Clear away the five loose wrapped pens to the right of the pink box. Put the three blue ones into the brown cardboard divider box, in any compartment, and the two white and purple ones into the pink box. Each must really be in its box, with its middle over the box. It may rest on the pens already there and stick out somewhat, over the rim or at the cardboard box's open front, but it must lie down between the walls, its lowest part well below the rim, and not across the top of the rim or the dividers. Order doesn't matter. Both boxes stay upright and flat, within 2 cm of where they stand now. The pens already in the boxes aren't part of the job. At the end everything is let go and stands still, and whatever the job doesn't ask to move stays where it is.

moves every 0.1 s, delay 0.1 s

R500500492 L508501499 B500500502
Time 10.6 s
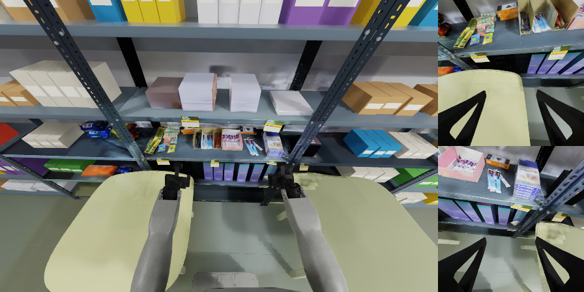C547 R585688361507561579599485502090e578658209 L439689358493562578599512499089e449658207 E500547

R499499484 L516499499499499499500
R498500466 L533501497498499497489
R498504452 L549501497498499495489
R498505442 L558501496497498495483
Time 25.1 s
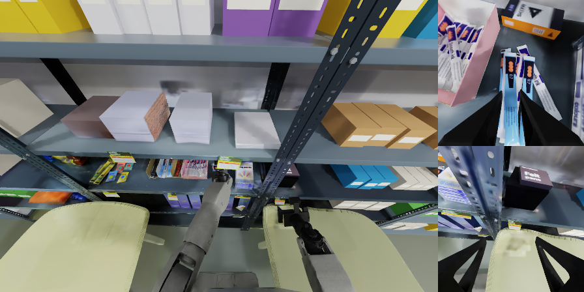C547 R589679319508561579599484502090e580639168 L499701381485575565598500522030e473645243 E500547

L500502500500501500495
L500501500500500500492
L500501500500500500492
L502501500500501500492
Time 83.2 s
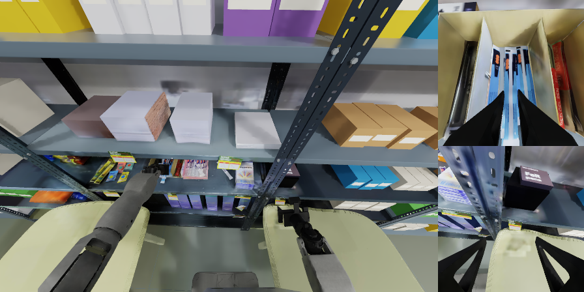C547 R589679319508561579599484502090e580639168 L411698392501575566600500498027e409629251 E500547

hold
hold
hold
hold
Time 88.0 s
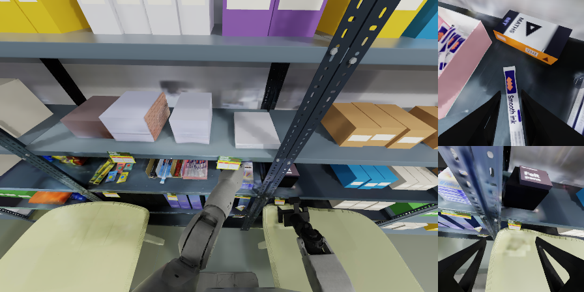C547 R589679319508561579599484502090e580639168 L507702398465574558590510543036e490628270 E500547

L501505501e495498506
L501504502e494498507
L498503503
L495505502
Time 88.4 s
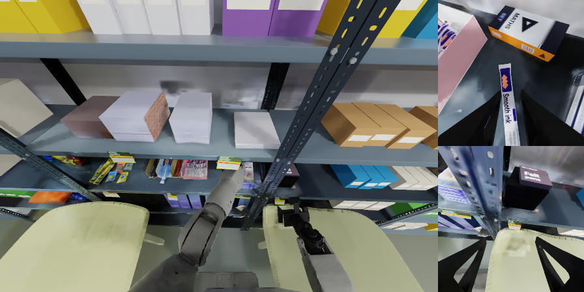C547 R589679319508561579599484502090e580639168 L509704399466574558590509542036e490627272 E500547

L497506501
L499506500
L500506501
L499506500
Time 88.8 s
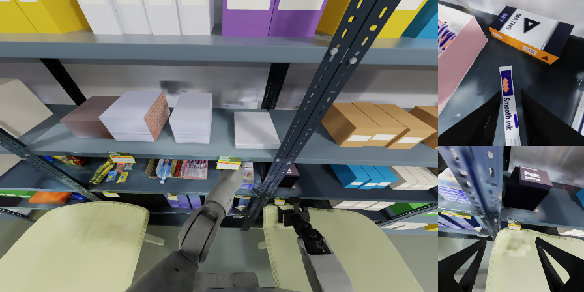C547 R589679319508561579599484502090e580639168 L508705400465573558590509543036e490626274 E500547

L499505498
L498504497
L498504497
L498504497
L498504497
L498504497
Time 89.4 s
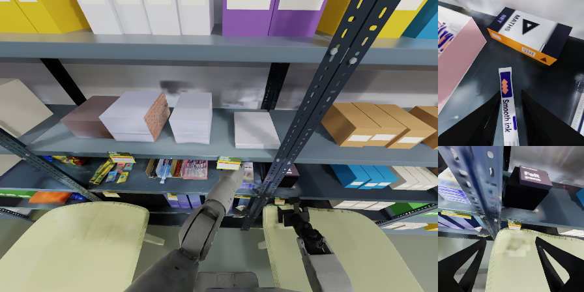C547 R589679319508561579599484502090e580639168 L508705401465573559590509543036e490625275 E500547

L499503498
L499503498
L499503498
L499503498
L499503499
L499503499
L499502499500499500495
L499503498499499500495
L499502499499500500492
L498502498499500500492
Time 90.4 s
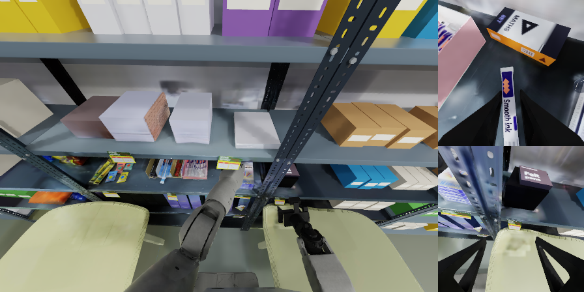C547 R589679319508561579599484502090e580639168 L508705401466573559590507543031e490625275 E500547

L498502498499500500492
L497502498499499501492
L498502499500500500492
L499502499500500500492
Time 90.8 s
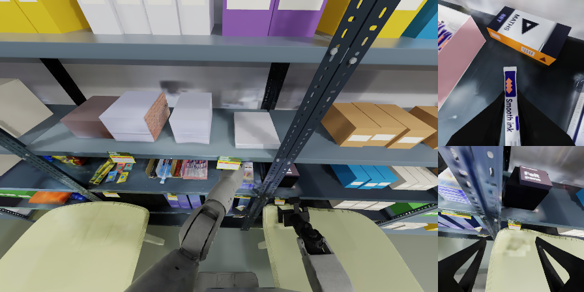C547 R589679319508561579599484502090e580639168 L508705401466574559590508543021e490625274 E500547

L499502499500500500495
L499502499500500500495
L499502499500500500506
hold
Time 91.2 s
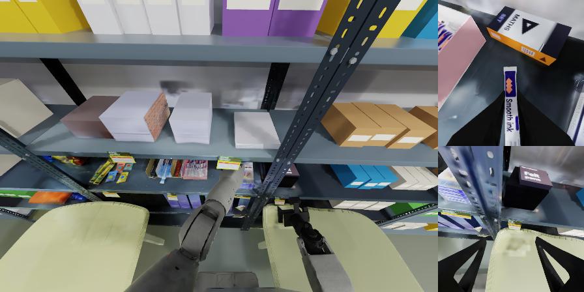C547 R589679319508561579599484502090e580639168 L508705401466573559590508543021e490625274 E500547

hold
L499502499
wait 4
L499496500
L498490499
L496476499
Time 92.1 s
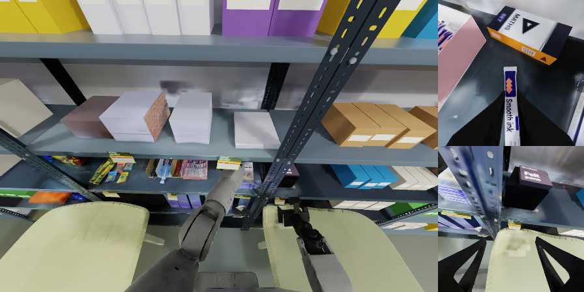C547 R589679319508561579599484502090e580639168 L508705400465574558590509543021e489626274 E500547

L497463503
L497453506503501499500
L497448507503501499500
L496455507503500499500
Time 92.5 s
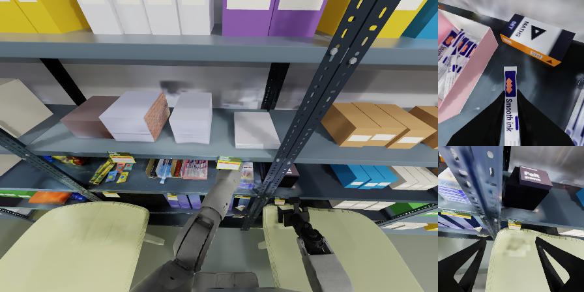C547 R589679319508561579599484502090e580639168 L503696397464575555590511543021e486631268 E500547

L496465506503500499500
L500478505503501499500
L503488504
L505492504
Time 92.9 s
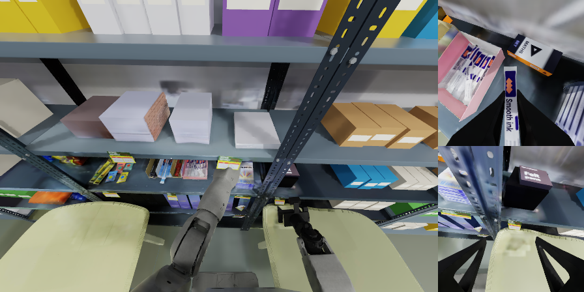C547 R589679319508561579599484502090e580639168 L501686398464575556590510543021e484633266 E500547

L506490505
L507489506
L507490506
L504492504
L502494503
L502496503
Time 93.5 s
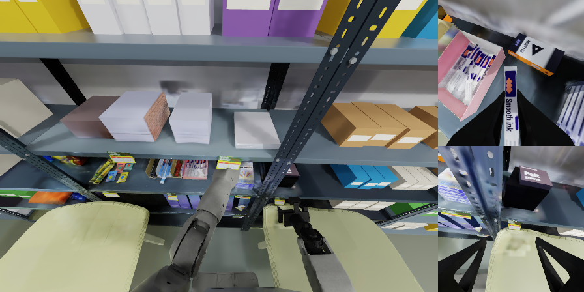C547 R589679319508561579599484502090e580639168 L500686398464574556590510543021e483633266 E500547

L501498502
hold
hold
hold
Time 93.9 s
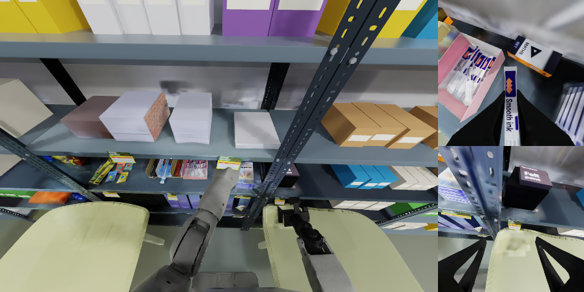C547 R589679319508561579599484502090e580639168 L501685399465574557590509543021e483633266 E500547

L493501501500503499500
L485500503500506499500
L467499505500511499500
L452503506500514498500
L442503506501516499500
